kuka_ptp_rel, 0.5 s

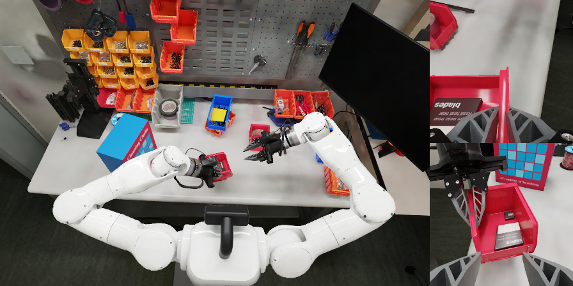R joints -127 31 132 -92 81 9 76, 381 -104 246, -8 82 -57, 100 8 -2, 35. L joints -28 -17 11 -134 -94 49 -16, 323 8 171, 22 -67 -71, -95 -30 -1, 2. Camera -161 41 1122, 56 0 -83, 3 -100 3

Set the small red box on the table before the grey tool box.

R: PTP_REL {A1 -0.05, A2 0.05, A3 0.14, A4 0.05, A5 0.02, A6 0.11, A7 0.00}
R: GRIP(35.6)
L: PTP_REL {A1 -0.64, A2 8.62, A3 0.49, A4 -2.44, A5 -7.42, A6 3.66, A7 12.96}
L: GRIP(0.0)
